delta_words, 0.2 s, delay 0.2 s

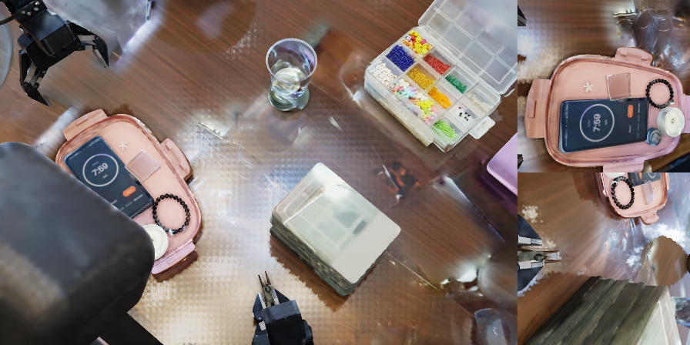R 17 1004 184, -22 58 78, 96 -1 28, 16. L -299 950 531, 33 85 -40, -78 1 -63, 106. Camera 1027, 0 93 37, 100 0 0

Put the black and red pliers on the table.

R down 3 near 2 tipaway 0 close 16 L left 21 down 4 near 4 tipaway 2 cw 3 tipleft 2 open 1
